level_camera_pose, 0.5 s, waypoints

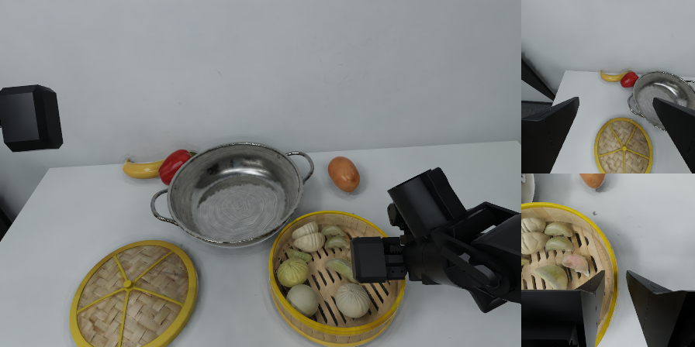R 191 476 273, 0 84 54, 100 1 0, 25. L -314 214 312, -6 65 76, 100 1 7, 86. Camera 549, -5 70 71, 100 8 0
R548619318500584554600501500025 L421554328494565576600501507086

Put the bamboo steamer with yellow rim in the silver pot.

R548626320499585553600501500025
